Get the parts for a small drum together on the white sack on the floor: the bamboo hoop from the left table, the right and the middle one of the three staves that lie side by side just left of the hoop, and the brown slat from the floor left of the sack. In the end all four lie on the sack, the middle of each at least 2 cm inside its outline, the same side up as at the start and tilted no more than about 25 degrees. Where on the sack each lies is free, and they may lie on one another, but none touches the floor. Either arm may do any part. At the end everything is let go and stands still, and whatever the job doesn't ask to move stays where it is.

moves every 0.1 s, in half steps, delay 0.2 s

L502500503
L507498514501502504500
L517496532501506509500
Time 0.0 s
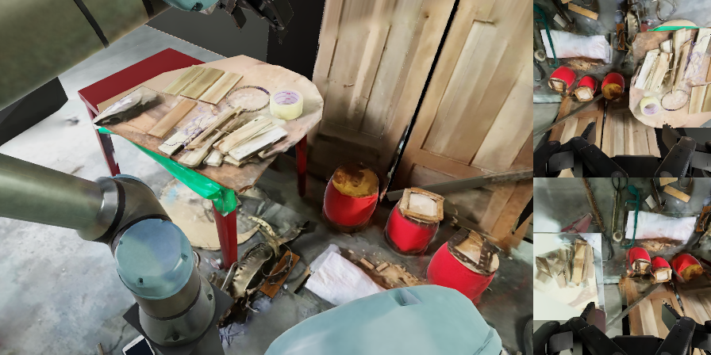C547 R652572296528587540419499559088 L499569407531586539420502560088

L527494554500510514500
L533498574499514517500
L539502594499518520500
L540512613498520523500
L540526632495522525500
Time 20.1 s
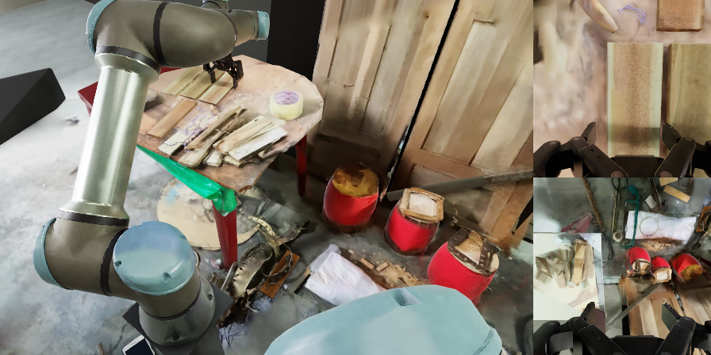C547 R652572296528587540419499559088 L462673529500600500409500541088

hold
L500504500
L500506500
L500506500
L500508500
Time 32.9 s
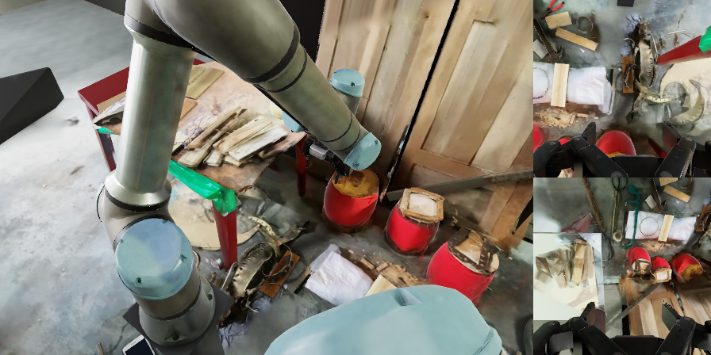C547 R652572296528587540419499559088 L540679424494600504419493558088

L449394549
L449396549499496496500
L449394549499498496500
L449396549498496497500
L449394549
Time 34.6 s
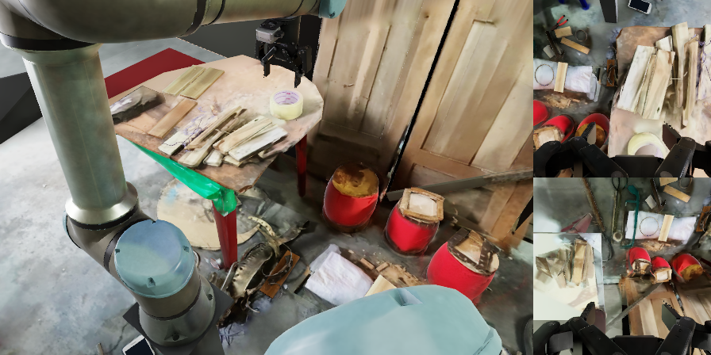C547 R652572296528587540419499559088 L510622451500600500415500553088

L416564691500492500500
L381588710500490500500
L346610716500490500500
L319628703500490500500
L301638681500490500500
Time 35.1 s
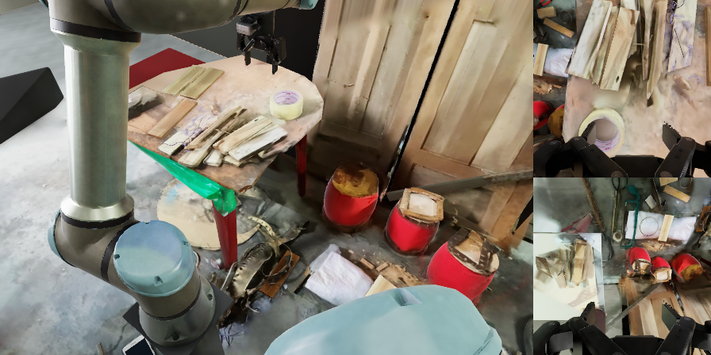C547 R652572296528587540419499559088 L492635491500600500412500548088

L297640646500490500500
L311630610500492500500
L345606575
L401570542498496501500
L456534517
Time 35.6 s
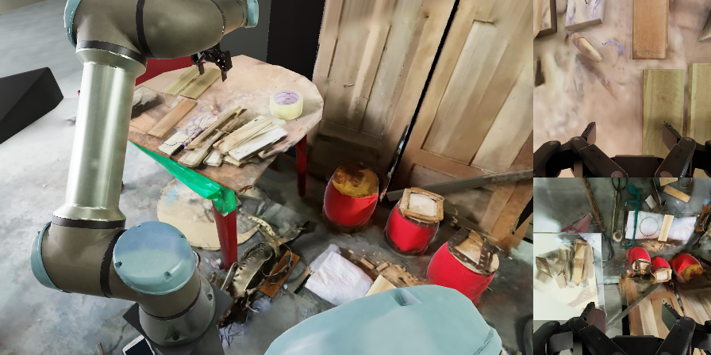C547 R652572296528587540419499559088 L449664526500600500409500542088

L488510503
L497504499
L497504499
L497504499
L497504499
L497504499
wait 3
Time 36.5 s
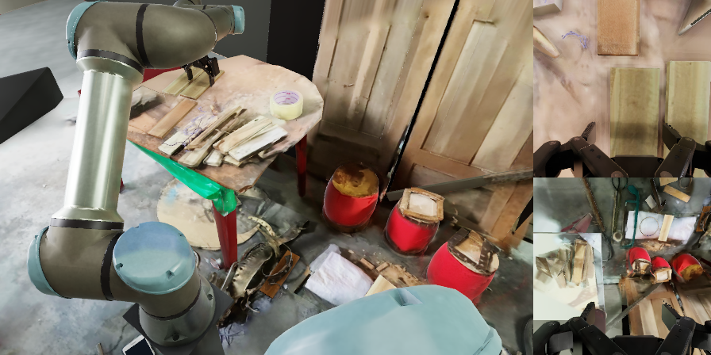C547 R652572296528587540419499559088 L440671530500600500409500541088

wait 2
L501500502
L502502503
L503502505
L503504505
L503502505
L502504503
L503502505
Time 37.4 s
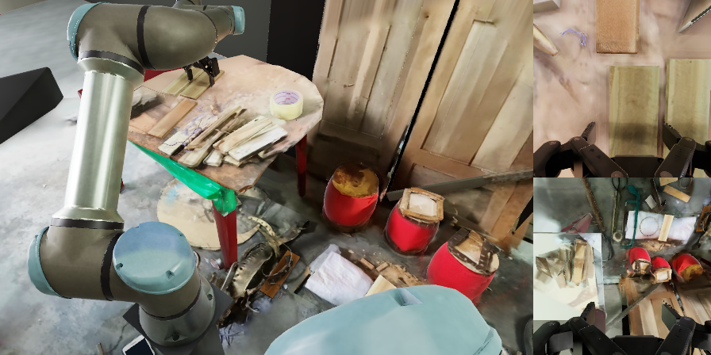C547 R652572296528587540419499559088 L440671530500600500409500540088

L503504505
L503502505
L504504502
L505504504
L505504504
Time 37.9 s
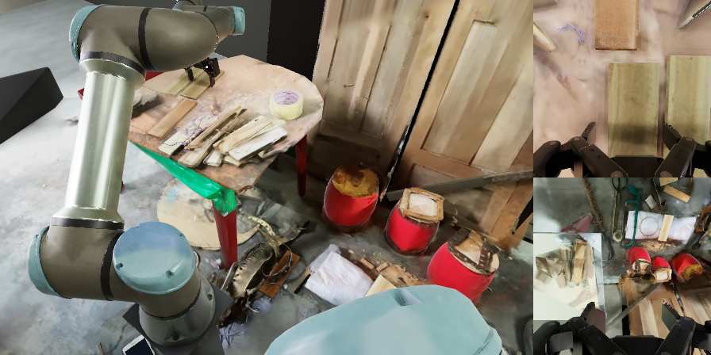C547 R652572296528587540419499559088 L441672531500600500409500540088

L502502503
L503504501
L503504501
L503506501
L503506501
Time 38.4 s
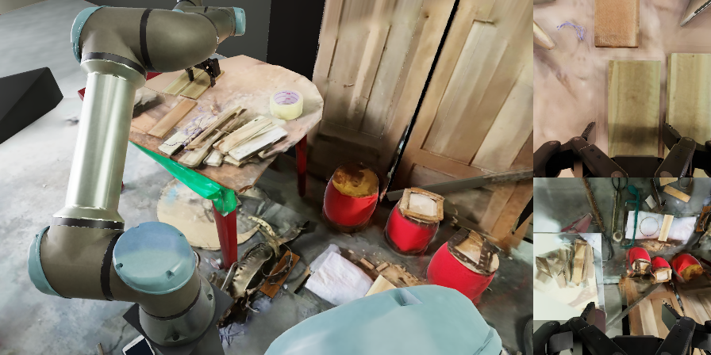C547 R652572296528587540419499559088 L441673532500600500409500540088

L503506501
L502508499
L502508499
L502508499
L502504499
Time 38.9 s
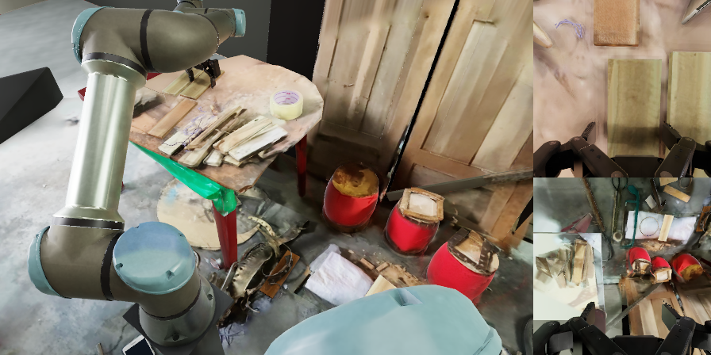C547 R652572296528587540419499559088 L441674532500600500409500540088

hold
hold
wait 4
L500500500502500499460
L500500500502500499460
L500498500500500500460
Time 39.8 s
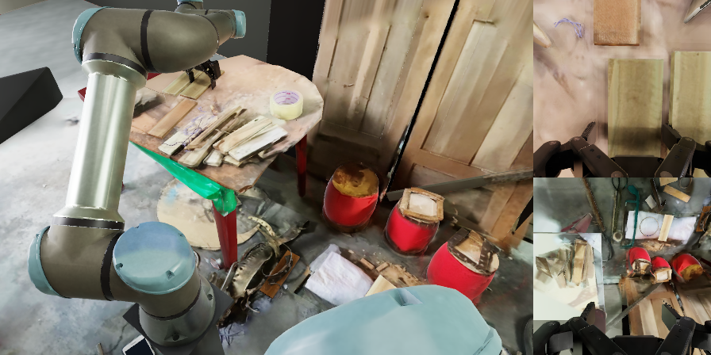C547 R652572296528587540419499559088 L441675532500600500409500540087

L498498501500500500460
L498500501500500500460
L500500500500500500460
L499500498500500500460
hold
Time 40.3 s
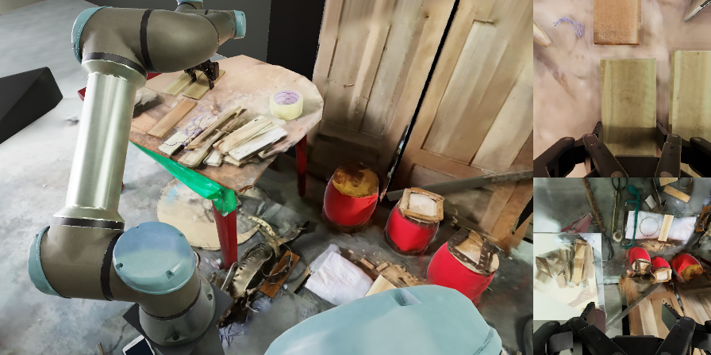C547 R652572296528587540419499559088 L441675532500600500409500541068

hold
hold
hold
L508468490
L517436482
L542416455
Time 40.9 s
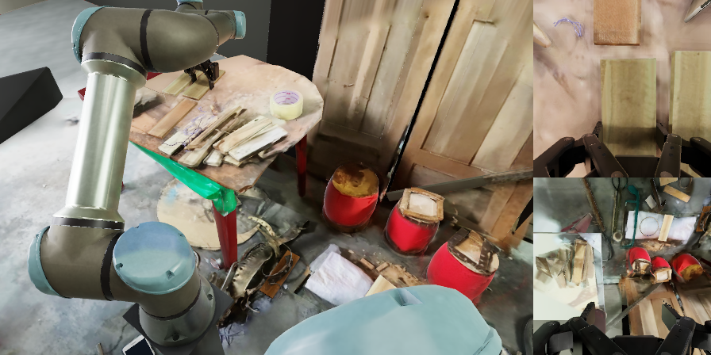C547 R652572296528587540419499559088 L441674532500600500409500541068

L561420433500502500490
L576424416
L575422418500504500490
L575422418
L575424418
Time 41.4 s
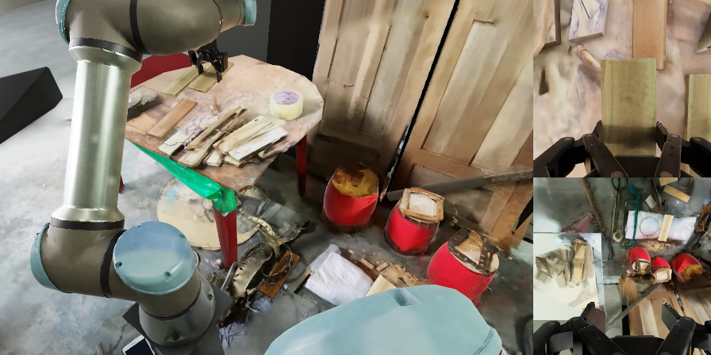C547 R652572296528587540419499559088 L453658519500600500409500542068

L576424416502502499490
L574426417
L574426417500504500490
L577426417
L576424416500504500490
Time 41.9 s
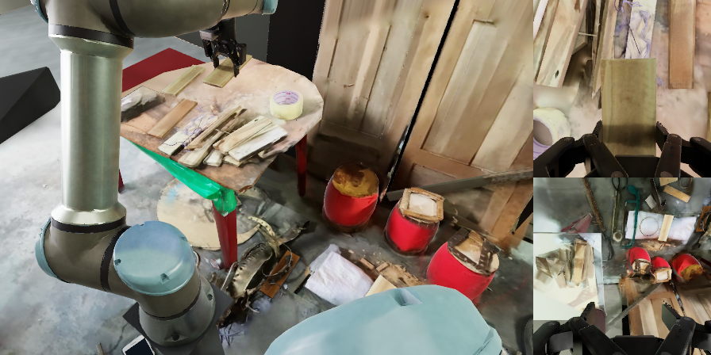C547 R652572296528587540419499559088 L470642500500600500410500544068

L576424416
L574424417
L576426416500502500490
L575426414
L575426414500504500490
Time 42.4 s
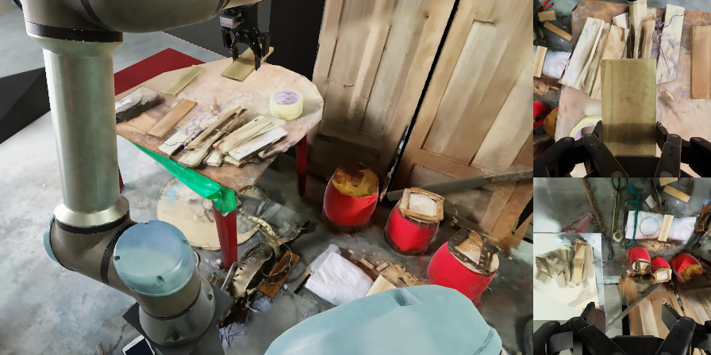C547 R652572296528587540419499559088 L486627482500600500411500545068

L574426417
L574428417500504500490
L571430419
L569432423
L541458453
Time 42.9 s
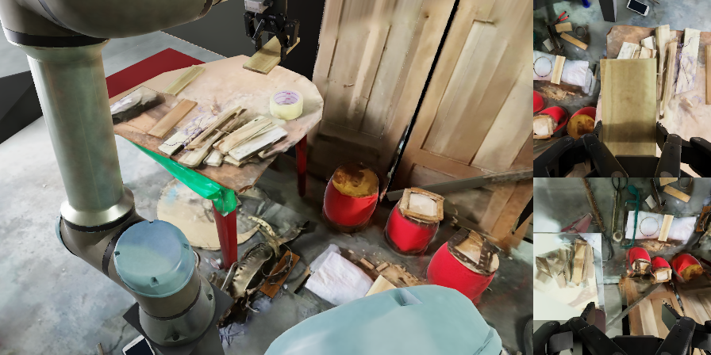C547 R652572296528587540419499559088 L505609461500600500412500548068

L518480481
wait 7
L508508504
L532534512500502500490
L569574521501504502490
L606620525499506503490
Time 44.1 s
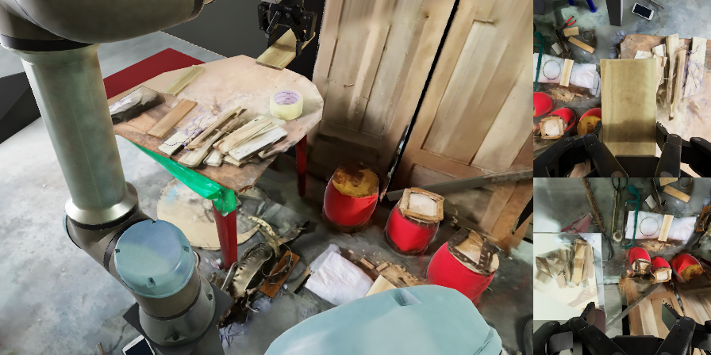C547 R652572296528587540419499559088 L512603454500600500412500548068

L635660522499506506490
L658698510499506506490
L674732490500508507490
L677762466502508506490
L611676469501506504490
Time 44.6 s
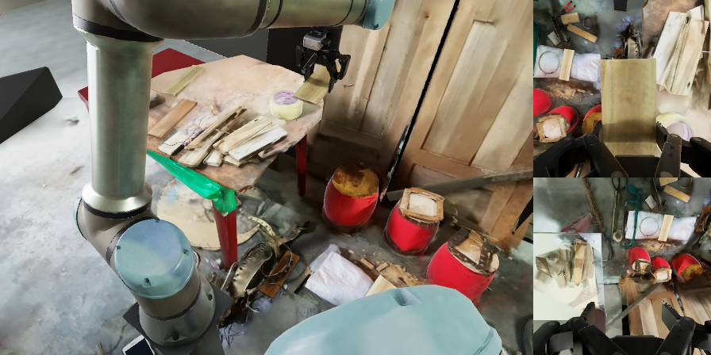C547 R652572296528587540419499559088 L540635458497600500414498552068

L604688450502506506490
L610720427502506506490
L596698431502506506490
L576696416502506503490
L567722392503508505490
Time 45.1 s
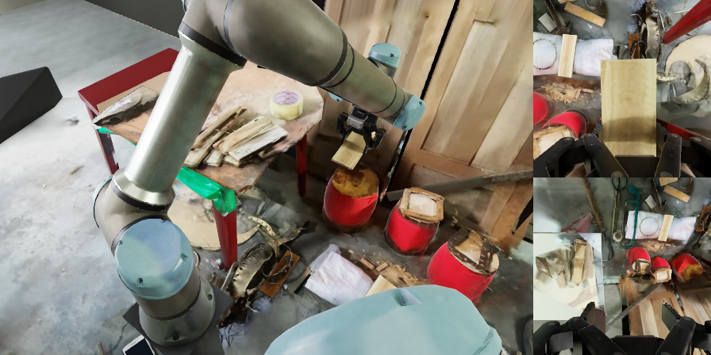C547 R652572296528587540419499559088 L570685447493600502418493556068

L556696400502506506490
L532686397503506505490
L516700381505506504490
L513676393502506503490
L493658399502506503490
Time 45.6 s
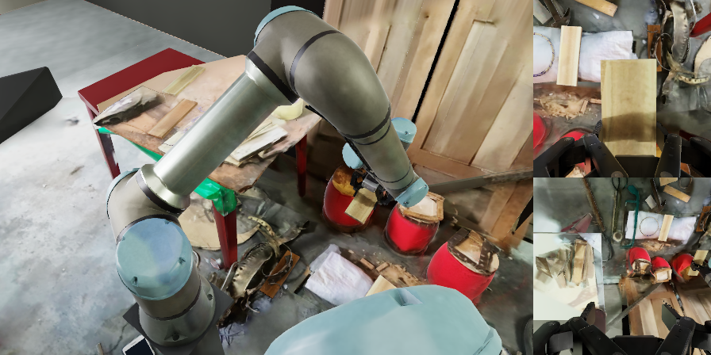C547 R652572296528587540419499559088 L582727426491599505420489560068

L479658394502506503490
L460700361505508504490
L449664385505506504490
L448630407505506504490
L455594434502504503490
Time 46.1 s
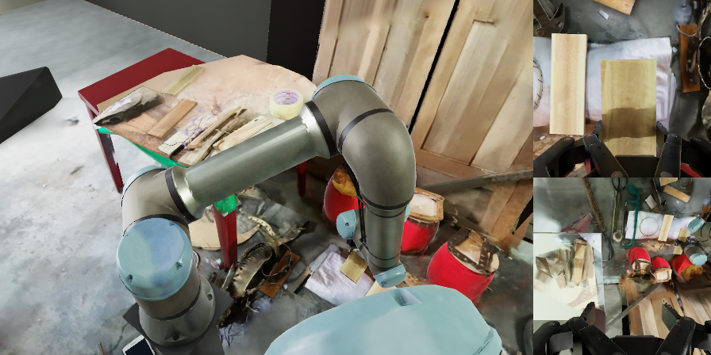C547 R652572296528587540419499559088 L579767399489599509424486563068

L468558459
L483526482
L494508492
L498504497
L498504497
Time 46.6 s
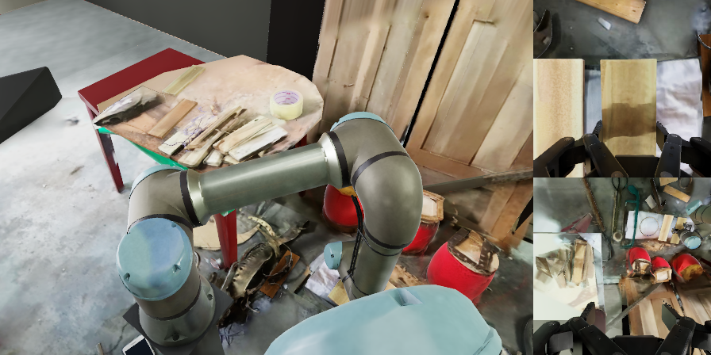C547 R652572296528587540419499559088 L572783388488599511425484565068

L497504499
L497502499
L499502498
L498504497
L498504497
L499502498
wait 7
L497508499
L498516501
L498518501
L499516503
L498508501500500500514
L499504503500500500510
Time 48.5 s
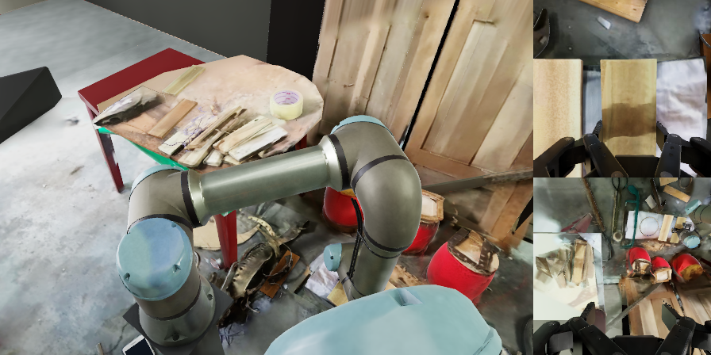C547 R652572296528587540419499559088 L571786387487599510426484565068

L500500500502500499510
L500500500502500499505
hold
hold
hold
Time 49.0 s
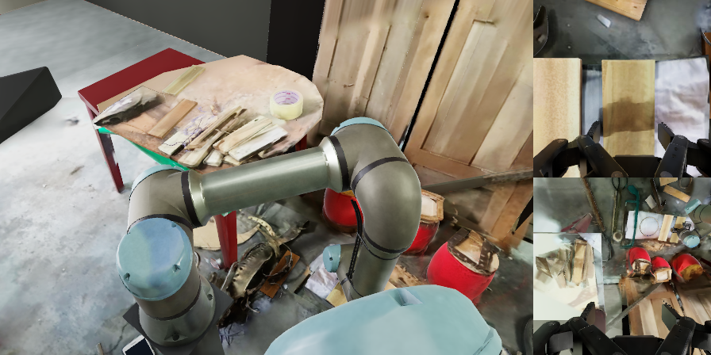C547 R652572296528587540419499559088 L572787388488599511426484565078

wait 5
L500470500
L500442500
L477416520496498498500
L453416538494496494500
L428420558492494491495
L425426560493494490495
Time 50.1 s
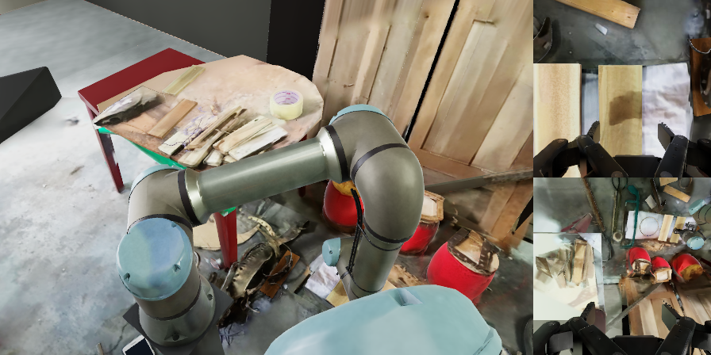C547 R652572296528587540419499559088 L568777389488599510425484564078

L421430562493494490493
L423430561493496490500
L421430562493496490495
L421430562493494490500
L425432560494494492500
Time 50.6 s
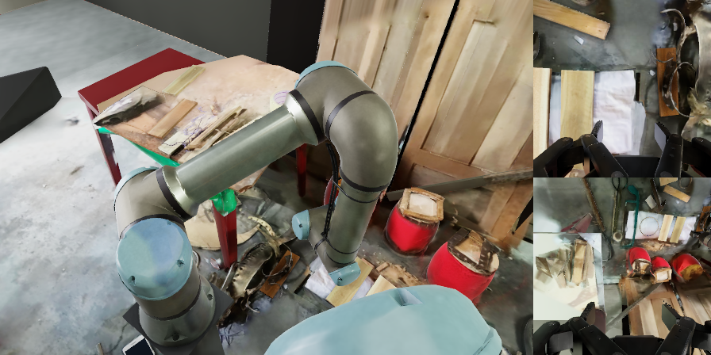C547 R652572296528587540419499559088 L550761403494600504422493562071

L430436557494494492500
L458460535497498495500
L484482516
L503496501
L504496502
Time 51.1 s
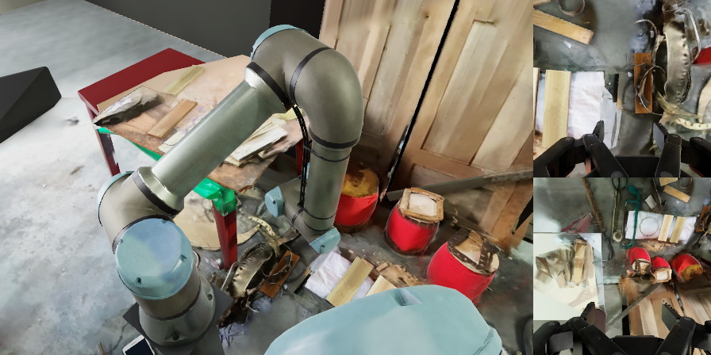C547 R652572296528587540419499559088 L535749414500600500419500559068

L504496502
L504496502
L504496502
L504496502
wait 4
L499512496
L494542484
L488586467
L474626447500496500500
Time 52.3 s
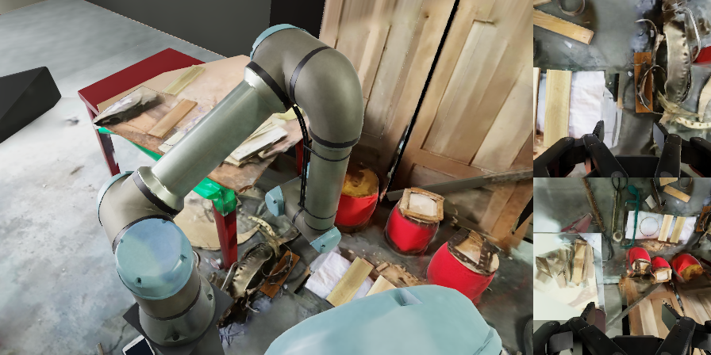C547 R652572296528587540419499559088 L535749414500600500419500559068

L459654431
L437666417
L417668409498498501500
L403656406498496501500
L395636409
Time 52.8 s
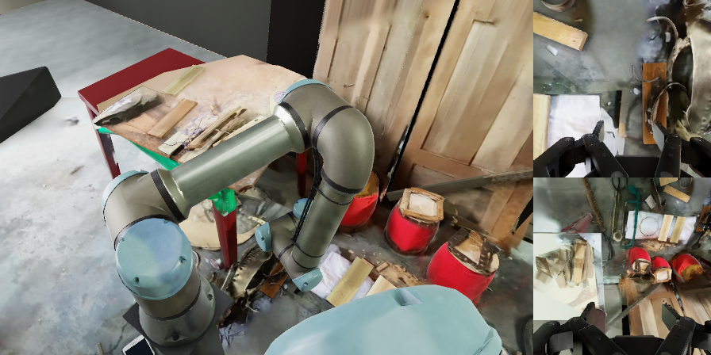C547 R652572296528587540419499559088 L527779400501600500418500558068

L398610419501496502500
L412580436
L440550461
L472522483
L491506494
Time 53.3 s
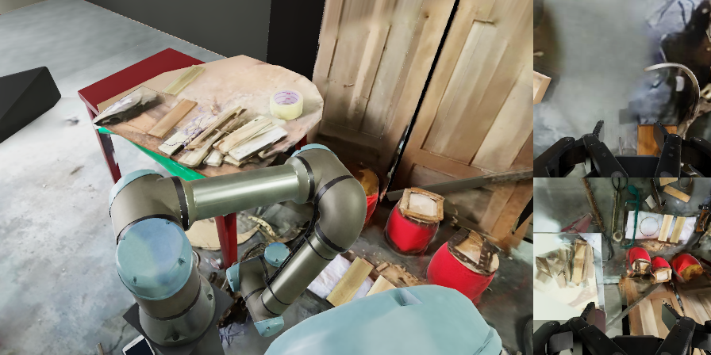C547 R652572296528587540419499559088 L508805383500600500417500556068

hold
hold
L494500499
L494500499
L496500501
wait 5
L497504499
L499506498
L499506498
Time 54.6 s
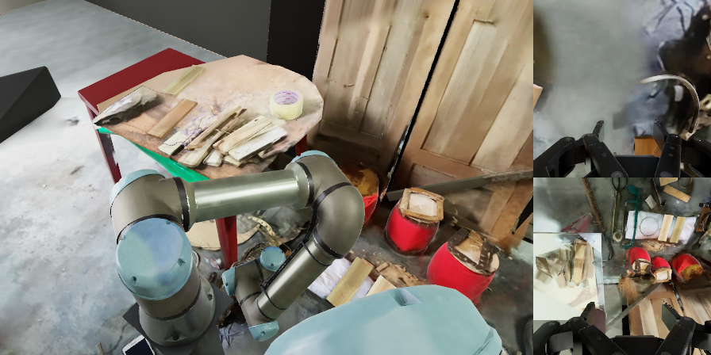C547 R652572296528587540419499559088 L505807381500600500417500556068

L500506500
L500506500
L500506500
L500506500
L500506500
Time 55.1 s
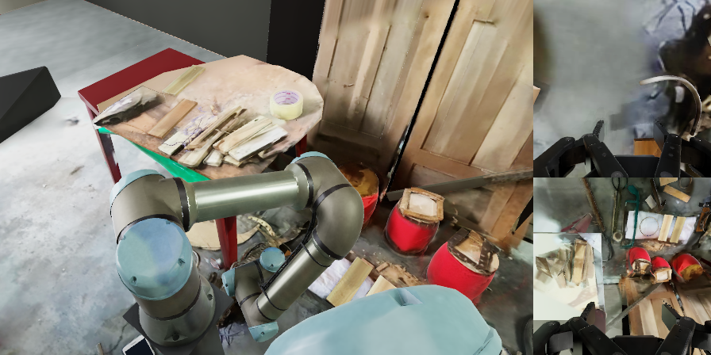C547 R652572296528587540419499559088 L504808381500600500417500556068

L500506500
L500506500
L500506500
L500506500
L500506500
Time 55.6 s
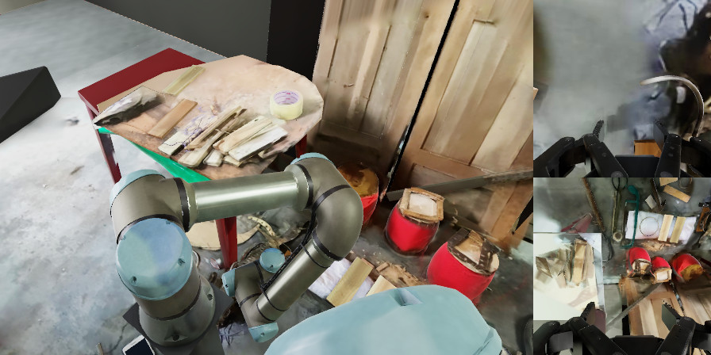C547 R652572296528587540419499559088 L504809381500600500417500556068

L500506500
L500506500
hold
hold
hold
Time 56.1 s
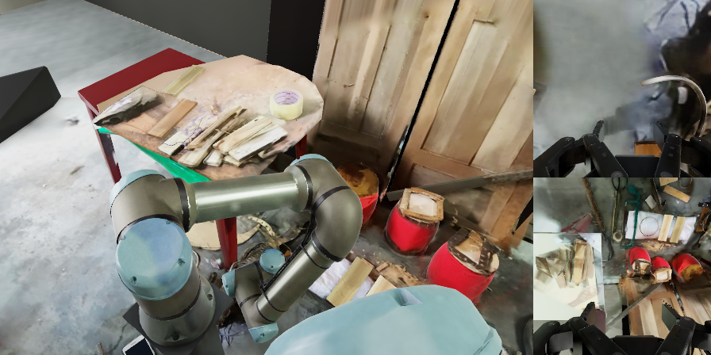C547 R652572296528587540419499559088 L504810381500600500417500556068

hold
L504500507
L508500512
L512500518
L516498520
L517498525
L518498527
L516498528
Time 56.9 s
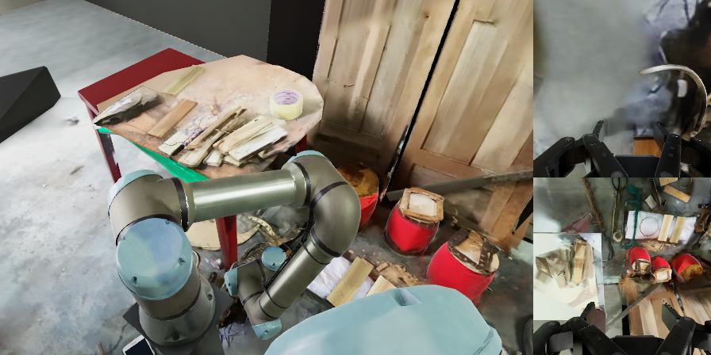C547 R652572296528587540419499559088 L506811384499600500417499556068

L515498526
L510490515
L505482504
L501478497
L501478497
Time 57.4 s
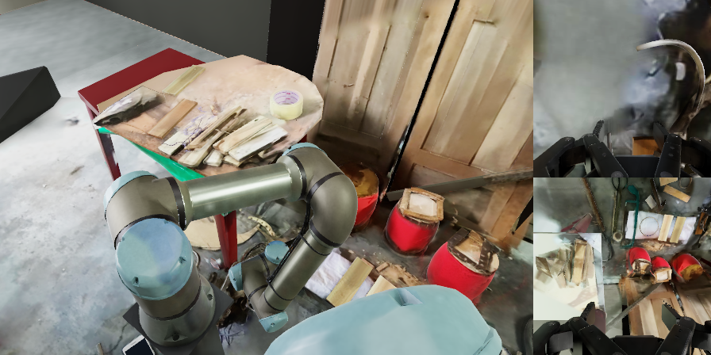C547 R652572296528587540419499559088 L508811389499600500417500556068

L503462498
L504442499
L515416512
L524404522
L546410544
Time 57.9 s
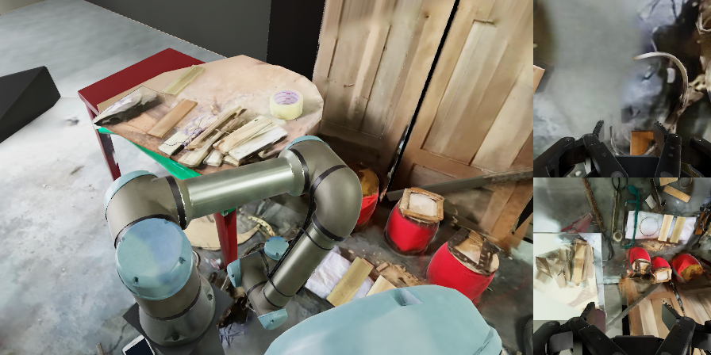C547 R652572296528587540419499559088 L508802388499600500417500556068

L561424558
L571434570
L571432570
L567428568
L566422566499504498500
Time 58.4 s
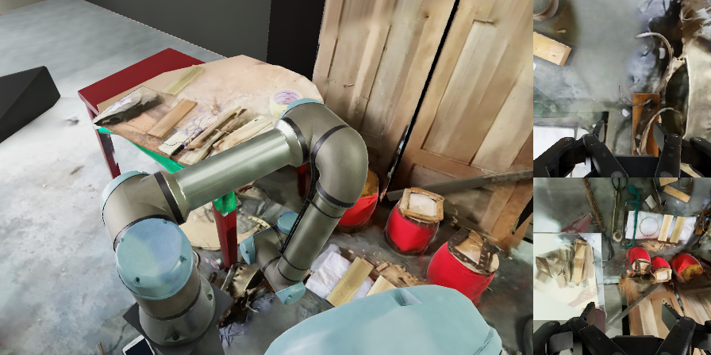C547 R652572296528587540419499559088 L519784399499600500417499556068

L562418564
L561416563501506497500
L556420559
L555424557502504499500
L534452537
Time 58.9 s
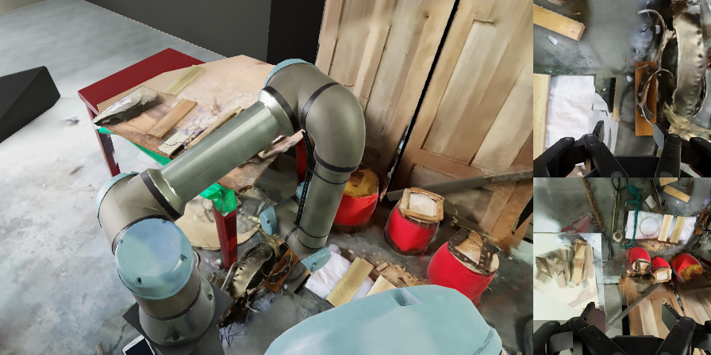C547 R652572296528587540419499559088 L532766413500600500418500558068

L516478516
hold
hold
L502512506498500501500
L500546522495500503500
L496596541489498509500
